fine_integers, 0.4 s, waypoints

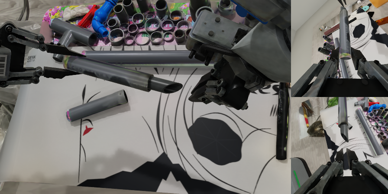R 475 -114 201, 22 55 -81, 81 -57 -17, 10. L 584 40 202, -18 -81 -56, -71 50 -50, 25. Camera 276 -103 705, 40 10 -91, -25 -94 -22
47461,-11393,20096,-23762,-11557,-6380,977,58445,4021,20249,8345,-22545,10697,2481

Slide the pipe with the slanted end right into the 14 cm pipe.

50203,-7692,19630,-23857,-11533,-6273,556,58453,4016,20255,8345,-22530,10694,0
